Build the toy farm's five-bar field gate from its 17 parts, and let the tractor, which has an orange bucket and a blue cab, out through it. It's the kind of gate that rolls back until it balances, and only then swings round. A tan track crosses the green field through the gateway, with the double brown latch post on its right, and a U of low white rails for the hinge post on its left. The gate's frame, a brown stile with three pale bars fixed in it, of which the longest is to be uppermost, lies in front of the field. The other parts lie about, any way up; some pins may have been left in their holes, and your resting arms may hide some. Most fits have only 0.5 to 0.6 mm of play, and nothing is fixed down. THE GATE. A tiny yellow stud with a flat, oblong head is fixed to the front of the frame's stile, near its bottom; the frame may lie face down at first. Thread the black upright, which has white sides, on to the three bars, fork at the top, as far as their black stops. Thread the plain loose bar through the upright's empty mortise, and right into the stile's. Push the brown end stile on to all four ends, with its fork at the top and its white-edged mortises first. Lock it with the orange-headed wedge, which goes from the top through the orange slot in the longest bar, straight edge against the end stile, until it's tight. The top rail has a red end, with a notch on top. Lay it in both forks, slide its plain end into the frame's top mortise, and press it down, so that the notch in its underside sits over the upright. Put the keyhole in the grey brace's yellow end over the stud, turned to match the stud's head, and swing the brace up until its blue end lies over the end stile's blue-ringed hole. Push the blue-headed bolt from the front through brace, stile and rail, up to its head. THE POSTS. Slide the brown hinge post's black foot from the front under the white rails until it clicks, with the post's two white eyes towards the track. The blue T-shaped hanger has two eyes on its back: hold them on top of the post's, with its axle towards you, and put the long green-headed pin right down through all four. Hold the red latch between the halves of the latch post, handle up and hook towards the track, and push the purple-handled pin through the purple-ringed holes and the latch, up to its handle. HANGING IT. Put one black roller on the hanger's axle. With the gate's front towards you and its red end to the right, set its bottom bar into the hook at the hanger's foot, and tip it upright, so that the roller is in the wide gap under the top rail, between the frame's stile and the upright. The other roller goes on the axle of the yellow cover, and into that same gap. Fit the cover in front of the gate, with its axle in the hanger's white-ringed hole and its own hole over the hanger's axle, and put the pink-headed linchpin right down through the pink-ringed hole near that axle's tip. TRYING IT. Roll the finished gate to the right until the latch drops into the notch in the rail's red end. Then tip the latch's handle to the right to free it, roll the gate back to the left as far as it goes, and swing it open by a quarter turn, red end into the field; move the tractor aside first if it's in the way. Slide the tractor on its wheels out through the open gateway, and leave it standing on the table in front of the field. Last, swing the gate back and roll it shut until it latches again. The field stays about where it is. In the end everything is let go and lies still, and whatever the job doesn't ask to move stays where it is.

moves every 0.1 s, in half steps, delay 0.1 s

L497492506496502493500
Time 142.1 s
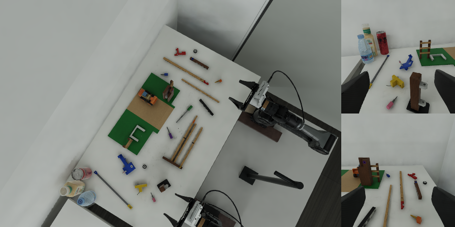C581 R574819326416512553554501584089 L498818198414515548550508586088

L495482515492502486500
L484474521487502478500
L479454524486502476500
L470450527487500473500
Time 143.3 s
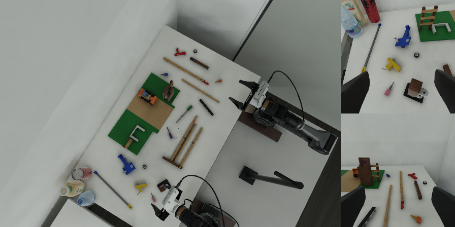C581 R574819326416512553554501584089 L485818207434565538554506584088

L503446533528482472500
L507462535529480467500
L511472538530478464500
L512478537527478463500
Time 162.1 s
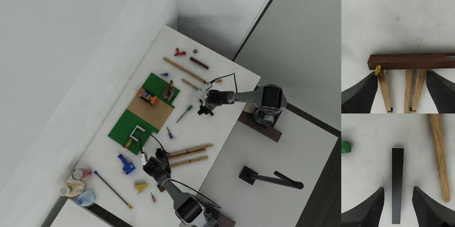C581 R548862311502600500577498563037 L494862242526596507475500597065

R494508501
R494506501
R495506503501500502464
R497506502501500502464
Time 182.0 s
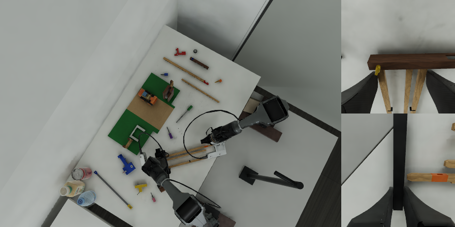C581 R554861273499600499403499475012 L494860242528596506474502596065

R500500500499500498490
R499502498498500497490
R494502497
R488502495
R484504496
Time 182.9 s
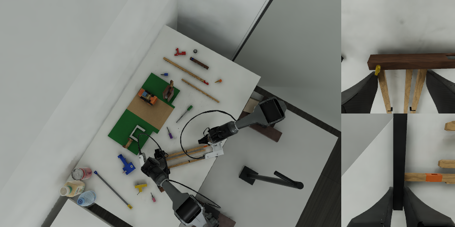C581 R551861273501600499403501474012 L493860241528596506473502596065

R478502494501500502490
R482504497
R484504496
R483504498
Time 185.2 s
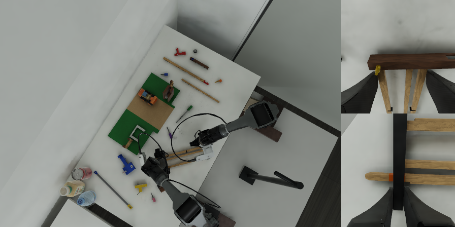C581 R541862270503600500404502474012 L493860242528596506474501596065

R490496499 L503500498
R490496499
R490496499
R492496498
R493498500
R493498500
R495498499
R495498499
R495498499
R495498499
R495498499
R495498499
R496498498
R497498499
R497498499
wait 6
R498500501
R501502502
hold
hold
R500502500500500500514
R500502500500498500512
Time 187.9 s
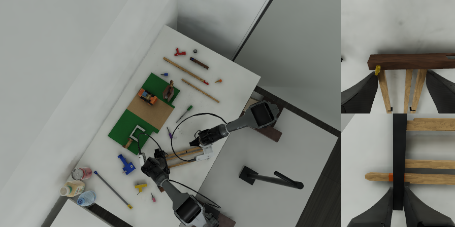C581 R541861270501600500403501474013 L493860241528596506473502596065

R503502501500498500508
R510504501501494495500 L492498507
R510502501500494496500 L491498505503504505490
R510502501501494497500 L491498505503504505490
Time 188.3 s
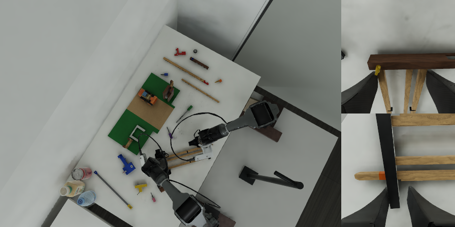C581 R540861270500600499403499476023 L494860241530595505472504596065

R510494501501498497500 L492498507
R508484502 L493498504
R507474500 L493498504
R507466500 L493500504
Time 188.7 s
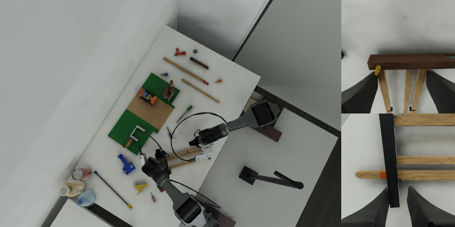C581 R540860270499600499403499475023 L494860241529595506473503596065

R515472482500502507500 L492502502
R523480461497500518500 L492502502
R533492450495500524500 L492502502
R538504450494500522500 L491502501
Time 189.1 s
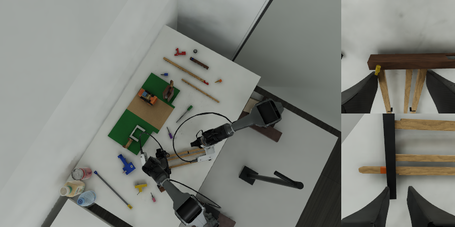C581 R541856267492600497403492475023 L495860241529596505476502597065

R538512462497500515500 L490502499498494501490
R528512477499500510500 L490500499
R522514482500500507478 L493500500
R520514483500500507478
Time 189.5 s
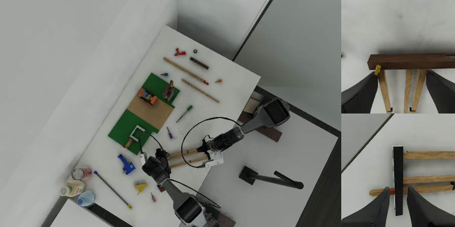C581 R545856262482598495405482475023 L494860242528596505475502597065

R520514483500500507492
R520514483501500506500
R517514485500500504500
R517514485500500504500
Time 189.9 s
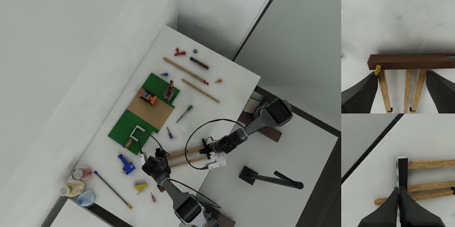C581 R547857259477597494406476476000 L494860242528596505474502597065

R517514485501500506500
R513512487
R510510494
R508508498
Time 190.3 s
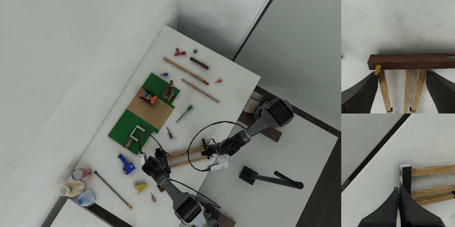C581 R549857257473596494407473477000 L494860242528596506474502597065

R508510498
R508510498
R508510498
R507508500
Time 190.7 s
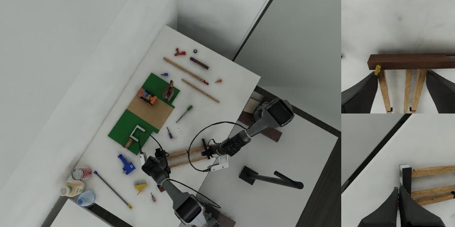C581 R549857257473596494407472477000 L494860242528596505474502597065

R504508500
R503506501
R501504502
hold
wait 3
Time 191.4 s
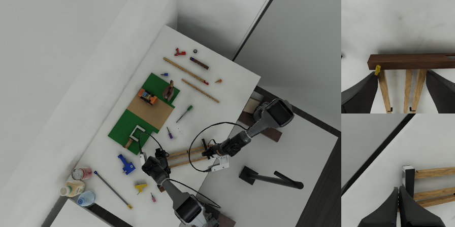C581 R550858257473596495407473476000 L494860242528596505474502597065

L501504502502502503490
L499508503503504505490
L499510503503504505490
L500514500503504505490
L502514499503504505490
L502514499501504506490
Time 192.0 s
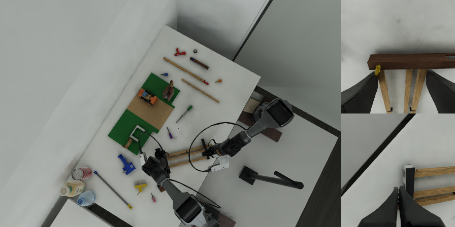C581 R550858257473596495407473476000 L493861242527596506474501597065

L500510500
L500508500
L500508500
L500508500
L500508500
L500508500
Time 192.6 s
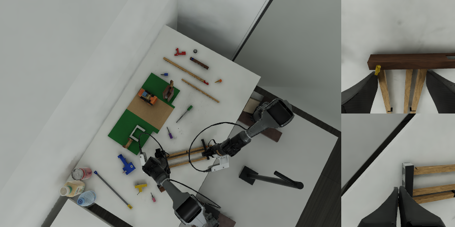C581 R550858257473596495407473476000 L493862242526596506475501597065

L501506502
L501506502
L502504499
L502504499
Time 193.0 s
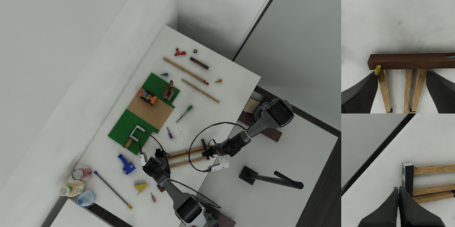C581 R550858257473596495407473476000 L493862242525597507474500597065

L502504499
L502504499
L502504499
L502504499
L502504499
hold
R504508495
R508516493
R504522491
R498522489498502501500
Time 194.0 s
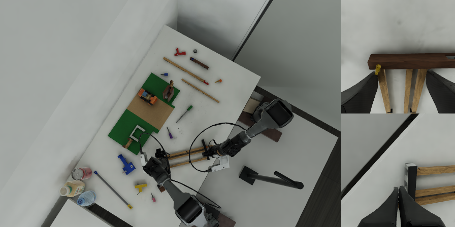C581 R550860256474596495407474476000 L493862242525597506475500597065

R486516492
R477510493
R464504491500500500500
R451496487
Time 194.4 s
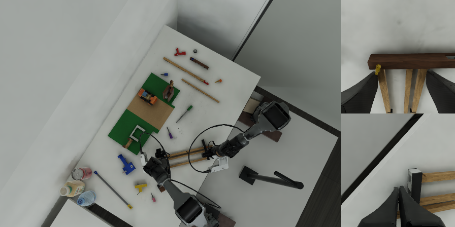C581 R550863256475597496406475476000 L493862242525597506475500597065

R446492488
R448494491
R450492490
R447492489
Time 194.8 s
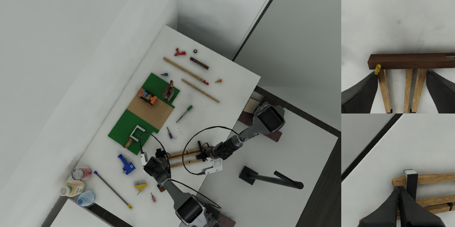C581 R542863253475597495407474475000 L493862242524597506476500597065

R448492491
R452492493
R463492496
R470492497
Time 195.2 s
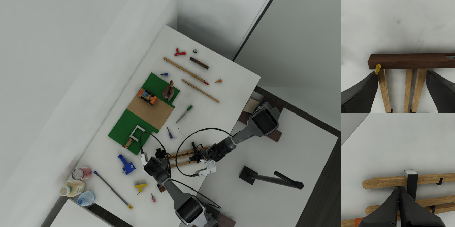C581 R535863251475597495407474475000 L493862242524597506477500597065

R473492497
R473492497
R477492497
R476492498
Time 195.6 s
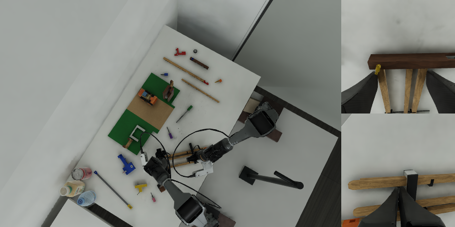C581 R532863251476597496406476475000 L493862242524597506477500597065

R473492497495504503500
R470492497496504505500
R466492494494504506500
R467492496495504508500
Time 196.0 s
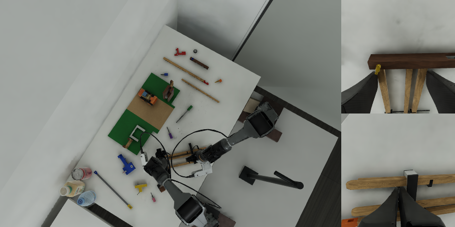C581 R531863250477597496406477475000 L493862242524597506477500597065

R475492496496502505500
R484492500
R487492501
R491492501
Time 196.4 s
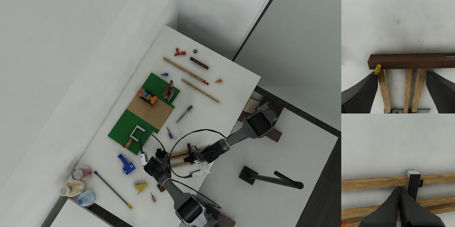C581 R529863250476597495406475476000 L493862242524597506477500597065

R491492501
R491492501
R493494500
R494494501
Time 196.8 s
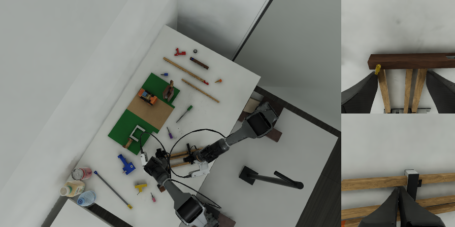C581 R528863250476597495406475477000 L493862242524597506477500597065

R496494500
R496494500
R497494499
R497496499
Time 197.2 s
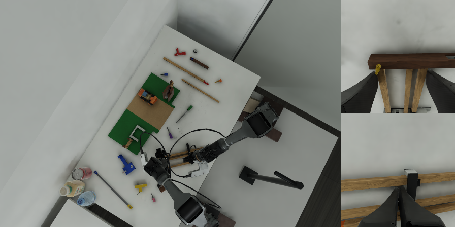C581 R528863250476597495406475477000 L493862242524597506476500597065

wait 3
R511492498499500503500
R521486499500500504500
R526476501
R529470502502498499500
R523480500
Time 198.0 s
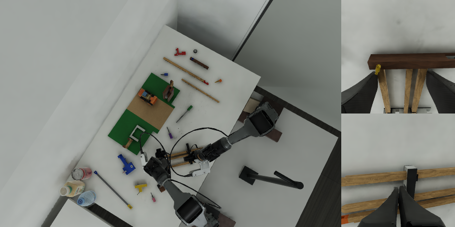C581 R528860251473596494407472478000 L493862242524597506476500597065

R521492499
R520502498
R517502497
R516502495
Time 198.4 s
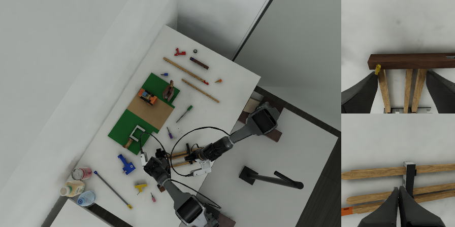C581 R529858251473596495407472478000 L493862242524597506476500597065

R516502495
R514504496
R511502498
R507502500
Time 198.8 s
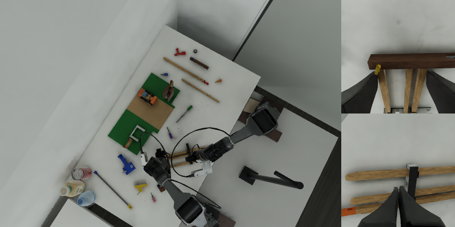C581 R530858251474596495407473477000 L493862242524597506476500597065

R504502500
hold
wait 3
R496494516497510499532
R492486530497522499532
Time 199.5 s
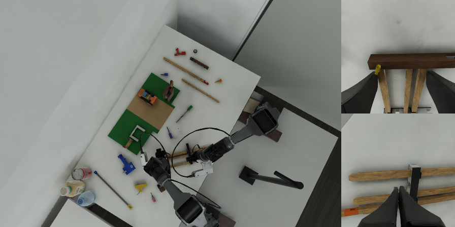C581 R531858251474597495406474476005 L493862242524597506476500597065

R491480547495534499522
R485480562493544500500
R487482573492548498500
R488484574492550498500
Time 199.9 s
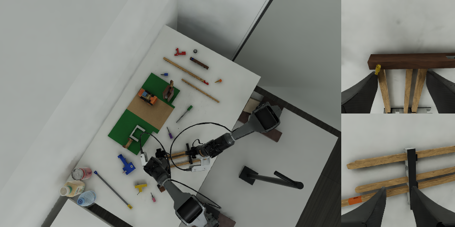C581 R530855257474596497404474493032 L493862242524597506476500597065

R492484577492552498500
R494486576490554499500
R498488575490554499500
R500490574490554499500
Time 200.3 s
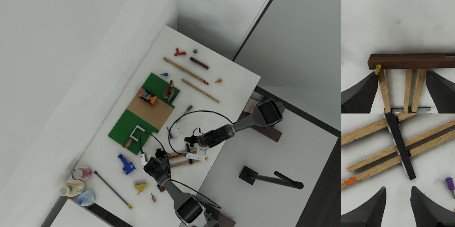C581 R530852269474597500406475521032 L493862242524597506476500597065

R501492573490552499500
R503494572491552501500
R505494571491552501500
R506494569491554501500
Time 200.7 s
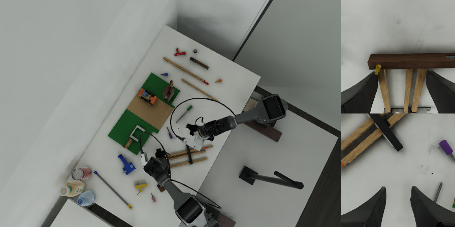C581 R531850280474597502416476548032 L493862242524597506476500597065

R506496569491552501500
R510496568491552501500
R512498567489552502500
R512498565489554502500
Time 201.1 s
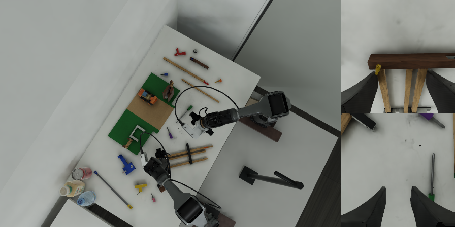C581 R533848290474597505433478571032 L493862242524597506476500597065

R514500564489554502500
R514500564490552503500
R518502562490552503500
R519502561490552503500
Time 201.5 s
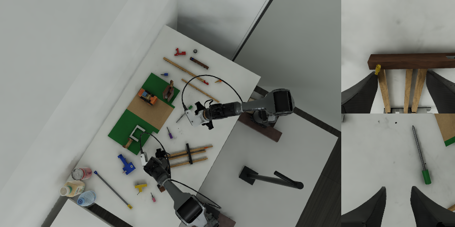C581 R537847299475597508456482588032 L493862242524597506476500597065

R518504559490552503500
R520504558490552503500
R521504555490554503500
R523506554491554505500
